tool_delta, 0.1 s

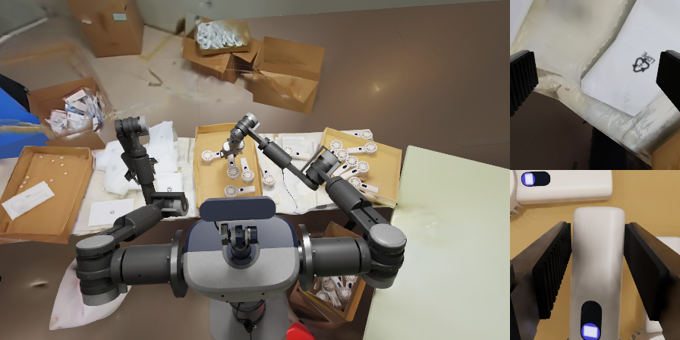R -113 1228 771, -15 94 31, 96 7 26, 35. L -471 1175 621, -2 100 -6, 73 6 68, 74. Camera 1318, 0 87 49, 100 0 0

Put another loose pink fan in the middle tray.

R486494529500499500465 L500500500500500500500
